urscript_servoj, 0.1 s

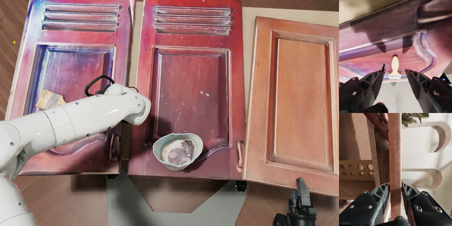R joints -125 -22 51 -99 -20 21 -64, 290 -352 60, 99 2 -11, 11 -2 99, 21. L joints 7 -50 23 -91 31 49 -88, 435 307 86, 11 59 -80, -98 18 0, 46. Camera 176 27 1001, 29 3 -96, 11 -99 0
servoj([-2.1803, -0.3895, 0.8976, -1.7237, -0.3461, 0.3635, -1.1150]) # right
rq_move(191) # right
servoj([0.1148, -0.8733, 0.4022, -1.5873, 0.5472, 0.8558, -1.5428]) # left
rq_move(111) # left

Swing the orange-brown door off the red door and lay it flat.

servoj([-2.1986, -0.3069, 0.9148, -1.6219, -0.3392, 0.2028, -1.1655]) # right
rq_move(255) # right
rq_move(106) # left
